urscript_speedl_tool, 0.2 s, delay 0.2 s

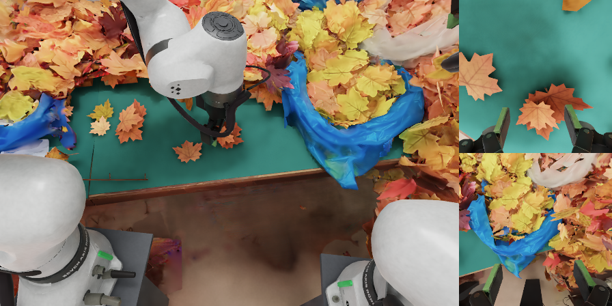R 396 302 426, 6 87 48, 100 -2 -9, 86. L -7 668 477, -2 100 9, 50 -7 87, 68. Camera 703, 2 85 52, 100 -3 0

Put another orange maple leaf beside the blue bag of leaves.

speedl(in_tool([0.000, 0.000, 0.000, 0.00, 0.00, 0.00]), a=5) # right
rq_move(0) # right
speedl(in_tool([0.001, -0.002, 0.001, 0.00, 0.00, 0.00]), a=5) # left
rq_move(54) # left
